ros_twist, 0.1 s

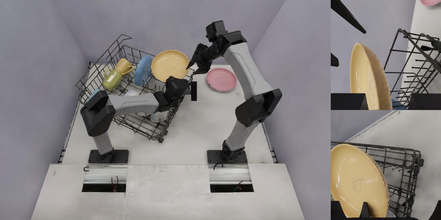R 349 -112 279, 41 39 -83, -26 -82 -51, 44. L 353 -14 215, 93 -21 -29, -33 -13 -94, 13. Camera -191 10 855, 49 0 -87, 0 -100 0

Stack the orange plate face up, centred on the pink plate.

right_twist: {linear: {x: 0.038, y: 0.033, z: -0.074}, angular: {x: 0.10, y: 0.02, z: 0.03}}
right_gripper: {position: 0.043}
left_twist: {linear: {x: 0.000, y: 0.000, z: 0.000}, angular: {x: 0.00, y: 0.00, z: 0.00}}
left_gripper: {position: 0.000}
